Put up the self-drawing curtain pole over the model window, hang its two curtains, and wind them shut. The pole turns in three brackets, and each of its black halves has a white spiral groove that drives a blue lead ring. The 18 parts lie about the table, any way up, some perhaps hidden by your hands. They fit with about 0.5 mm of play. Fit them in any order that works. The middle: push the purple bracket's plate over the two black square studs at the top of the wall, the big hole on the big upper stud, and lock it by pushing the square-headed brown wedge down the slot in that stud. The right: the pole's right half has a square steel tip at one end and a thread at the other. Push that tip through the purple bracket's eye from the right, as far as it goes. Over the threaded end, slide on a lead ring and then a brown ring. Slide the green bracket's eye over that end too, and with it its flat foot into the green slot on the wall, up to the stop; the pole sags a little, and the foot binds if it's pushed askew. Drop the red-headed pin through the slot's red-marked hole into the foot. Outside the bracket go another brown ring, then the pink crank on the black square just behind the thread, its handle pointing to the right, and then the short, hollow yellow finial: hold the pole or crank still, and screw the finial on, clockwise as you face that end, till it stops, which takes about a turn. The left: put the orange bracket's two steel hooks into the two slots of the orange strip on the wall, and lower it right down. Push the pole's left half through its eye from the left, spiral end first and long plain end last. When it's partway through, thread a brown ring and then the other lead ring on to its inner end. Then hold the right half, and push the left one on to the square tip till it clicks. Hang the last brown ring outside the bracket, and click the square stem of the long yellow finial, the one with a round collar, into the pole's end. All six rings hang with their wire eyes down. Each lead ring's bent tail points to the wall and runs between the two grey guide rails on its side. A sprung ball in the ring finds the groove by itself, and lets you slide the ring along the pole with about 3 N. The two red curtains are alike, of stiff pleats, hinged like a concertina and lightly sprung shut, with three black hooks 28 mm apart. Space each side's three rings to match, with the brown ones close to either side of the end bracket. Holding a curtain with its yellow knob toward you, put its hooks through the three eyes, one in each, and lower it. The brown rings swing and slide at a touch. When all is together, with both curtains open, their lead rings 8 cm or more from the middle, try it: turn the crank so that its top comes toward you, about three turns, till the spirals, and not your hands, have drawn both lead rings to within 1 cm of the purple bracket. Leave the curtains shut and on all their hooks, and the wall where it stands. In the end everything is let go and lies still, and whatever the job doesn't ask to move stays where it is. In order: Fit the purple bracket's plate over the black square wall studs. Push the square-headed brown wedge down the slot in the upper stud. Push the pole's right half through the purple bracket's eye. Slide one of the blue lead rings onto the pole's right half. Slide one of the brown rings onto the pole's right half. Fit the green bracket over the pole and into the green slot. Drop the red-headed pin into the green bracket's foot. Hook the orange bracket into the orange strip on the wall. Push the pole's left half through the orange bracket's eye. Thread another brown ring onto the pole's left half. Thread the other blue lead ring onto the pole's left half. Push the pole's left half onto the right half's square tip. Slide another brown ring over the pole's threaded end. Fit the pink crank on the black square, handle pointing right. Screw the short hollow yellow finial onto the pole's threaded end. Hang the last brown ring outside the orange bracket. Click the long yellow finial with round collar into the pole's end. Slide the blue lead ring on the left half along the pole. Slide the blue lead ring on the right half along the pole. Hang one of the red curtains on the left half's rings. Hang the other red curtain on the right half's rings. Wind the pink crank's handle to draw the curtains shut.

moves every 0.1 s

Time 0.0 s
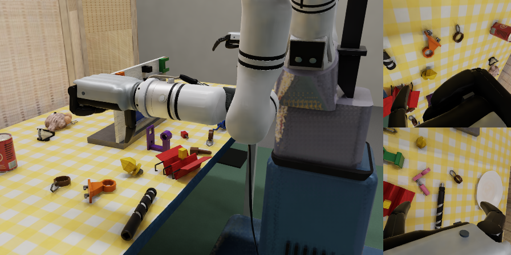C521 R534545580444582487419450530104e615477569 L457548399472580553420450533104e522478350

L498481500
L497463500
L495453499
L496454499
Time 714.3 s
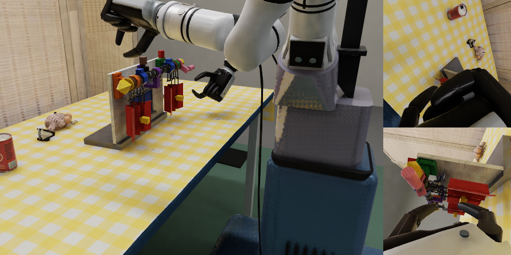C521 R504561535410485458480598507034e550462552 L465517421454581537451442565026e528462347

R514467534502500504506
R515468534502500504500
R509481519
R504495506
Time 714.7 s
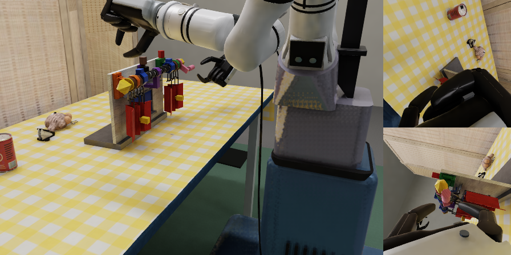C521 R508551545411481458476596509035e556455556 L465517421454581537451442565026e528462347

hold
hold
hold
R493499496
R487497493
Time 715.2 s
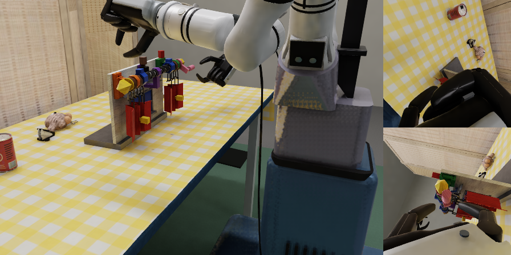C521 R507551544411481458475596509035e556454556 L465517421454581537451442565026e528462347

R489498493
R492500494
R492500495
R491499494
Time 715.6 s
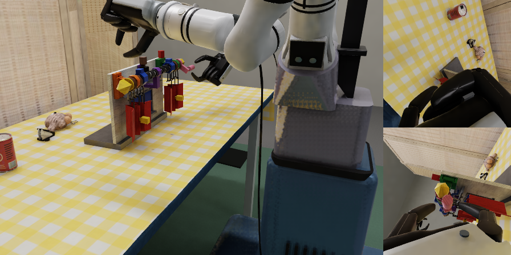C521 R503549543411481458475596509035e554453554 L465517421454581537451442565026e528462347

R494500495
R495500496
R494500496
R495501496
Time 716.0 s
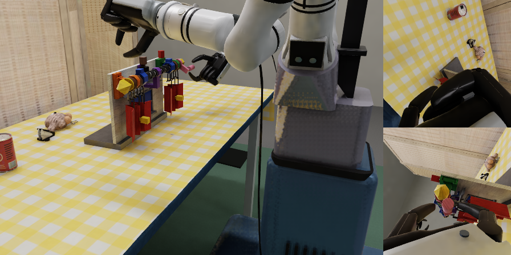C521 R500549541411481458475596509035e553452552 L465517421454581537451442565026e528462347

R495501496500500500480
R495500497500500500480
R497500497500499500473
R499501498500499499482
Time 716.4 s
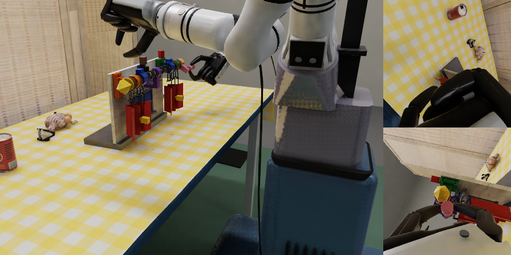C521 R499549541411481459475596509014e552452552 L465517421454581537451442565026e528462347

R500502498500500499490
R500501499501500500490
R500501499500500500490
R500501499
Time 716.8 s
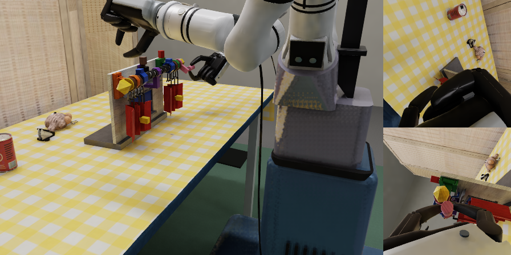C521 R499549541411481459475596509014e552452551 L465517421454581537451442565026e528462347

R500501499
R500501499
R500501499
R500501499
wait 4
R497505500
R494509501
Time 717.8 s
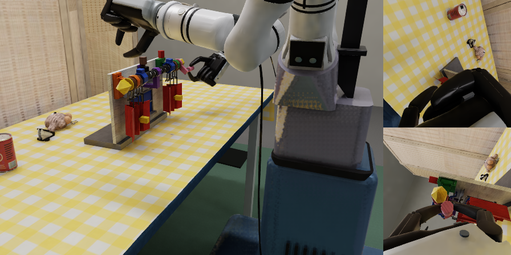C521 R498550541411481459475596509014e552453551 L465517421454581537451442565026e528462347

R491510502
R490509503
R490507503
R489505503
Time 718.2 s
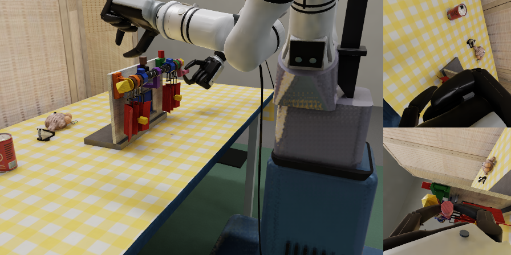C521 R493553543411481459475596509014e550457551 L465517421454581537451442565026e528462347

R489503503
R489501503
R489499503
R489497503
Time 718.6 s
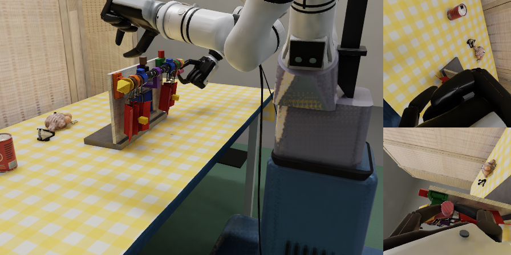C521 R488552544411481459475597508014e549457550 L465517421454581537451442565026e528462347

R489495503
R489493504
R490490504
R489486504
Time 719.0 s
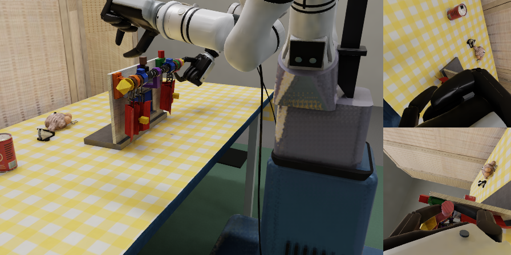C521 R485550546411482459477597509014e548456548 L465517421454581537451442565026e528462347

R491484503
R494483502
R497483501
R499483500
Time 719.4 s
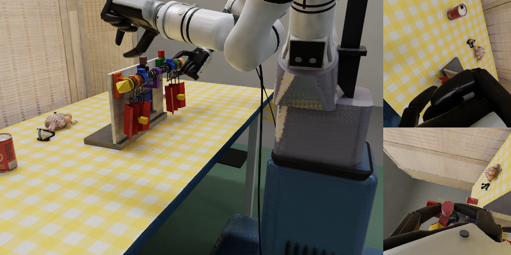C521 R483545547411482459476597509014e548452547 L465517421454581537451442565026e528462347

R501483499
R504484498
R506486496
R508487496
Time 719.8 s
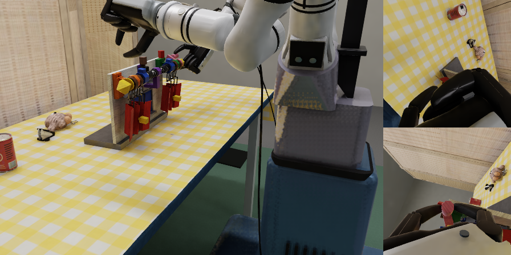C521 R485539546411481459476597510014e550446546 L465517421454581537451442565027e528462347

R510489495
R511490494
R513493494
R514495493
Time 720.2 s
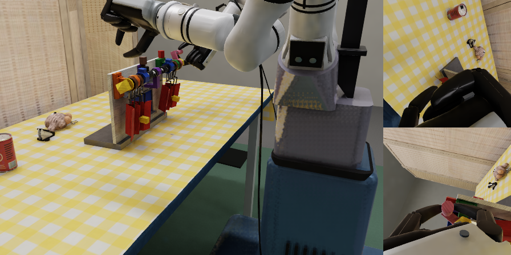C521 R489535545411481459475596510014e552442546 L465517421454581537451442565027e528462347

R514498493
R514500493
R515502493
R515504493
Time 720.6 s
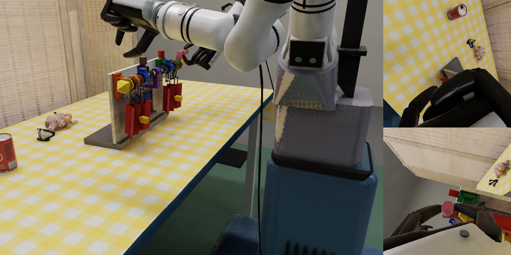C521 R494535543411481459475596510014e554441547 L465517421454581537451442565027e528462347

R513507493
R512509494
R510511494
R509512495
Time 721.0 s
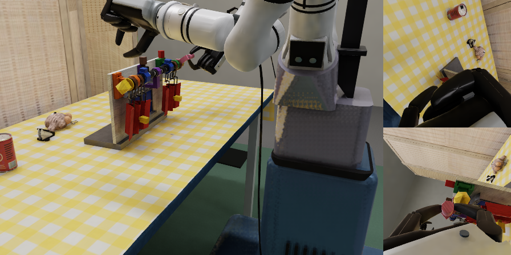C521 R499539541411482458476596510014e554443549 L465517421454581537451442565027e528462347

R506511496
R504511497
R502513498
R501513498
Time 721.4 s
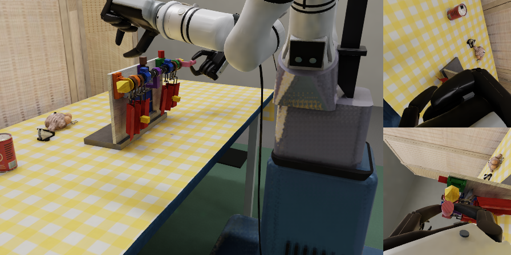C521 R500545540411481459475596509014e553448551 L465517421454581537451442565027e528462347

R499513499
R497513500
R495513501
R494512501
